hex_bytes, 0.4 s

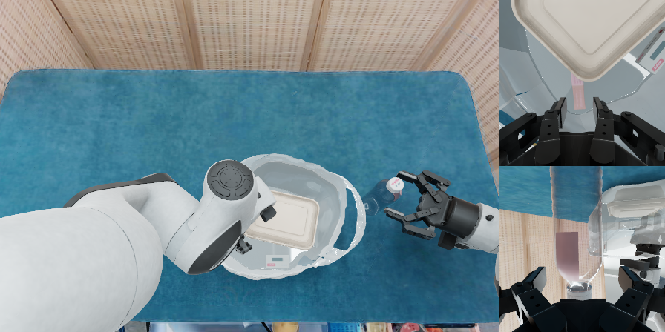R 319 705 230, -88 12 45, -45 -1 -89, 85. L -40 792 155, -5 100 -5, 56 -2 -83, 34. Camera 848, 0 92 38, 100 -1 0

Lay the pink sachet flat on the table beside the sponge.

8CC7FF83D81586C7FE0008058048878008008009AD
